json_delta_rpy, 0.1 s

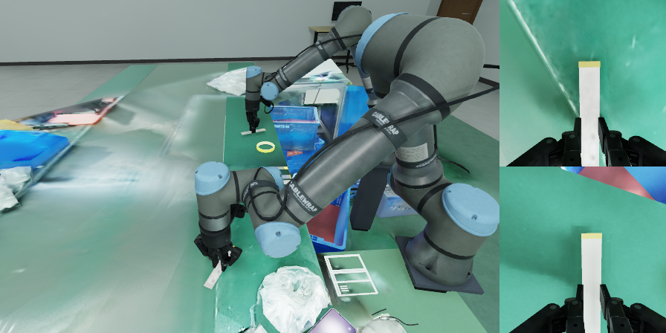R 624 -445 31, 0 0 -100, -51 86 0, 23. L 597 378 13, 0 0 -100, -97 26 0, 23. Camera 443 797 642, 13 -82 -56, -99 -15 -1

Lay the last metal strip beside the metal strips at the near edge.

{"right": {"position": {"x": -4.8, "y": 13.8, "z": 7.2}, "rotation": {"roll": 0.0, "pitch": -0.1, "yaw": -0.6}, "grip": 0.16}, "left": {"grip": 0.16}}
